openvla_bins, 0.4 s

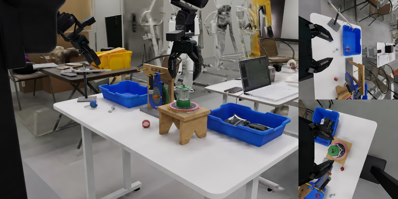R 143 -81 1232, 1 96 29, -86 -14 49, 86. L -274 -182 1519, 45 70 56, 61 22 -76, 75. Camera 540, -1 -96 -30

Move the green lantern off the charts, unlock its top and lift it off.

128 130 129 129 106 120 211 128 128 128 128 128 128 182
